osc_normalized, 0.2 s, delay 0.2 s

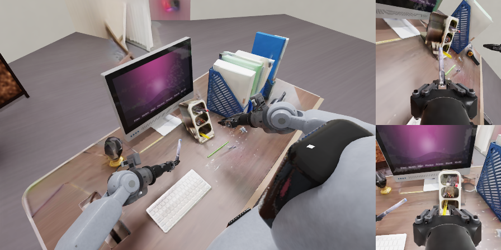R 513 -316 230, 77 16 -62, 17 -98 -5, 25. L 495 -67 127, 27 -82 -51, -54 -56 63, 18. Camera 31 179 879, 59 -39 -71, -54 -84 0

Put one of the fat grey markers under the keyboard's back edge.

[0.091, 0.015, -0.021, -0.013, 0.106, -0.022, 0.44, -0.038, 0.140, -0.061, 0.089, -0.108, -0.145, 1.00]
